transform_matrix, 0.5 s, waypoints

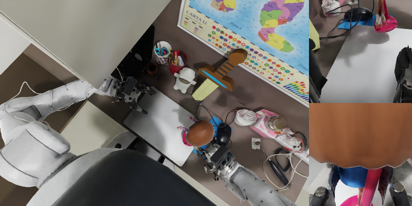R 305 -102 180, 19 98 -4, 98 -19 -4, 45. L 309 126 166, 23 -97 1, -97 -23 -4, 83. Camera 202 30 856, 16 12 -98, 59 -81 0
right matrix: 0.051 0.981 0.187 0.305 0.029 -0.189 0.982 -0.102 0.998 -0.044 -0.038 0.180; gripper: 0.045
left matrix: -0.037 -0.972 0.233 0.309 -0.001 -0.233 -0.972 0.126 0.999 -0.036 0.008 0.166; gripper: 0.083

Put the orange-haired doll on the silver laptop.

right matrix: 0.009 0.999 -0.043 0.286 -0.097 0.043 0.994 -0.062 0.995 -0.005 0.097 0.171; gripper: 0.000
left matrix: -0.093 -0.996 0.014 0.290 0.007 -0.015 -1.000 0.074 0.996 -0.093 0.008 0.165; gripper: 0.086
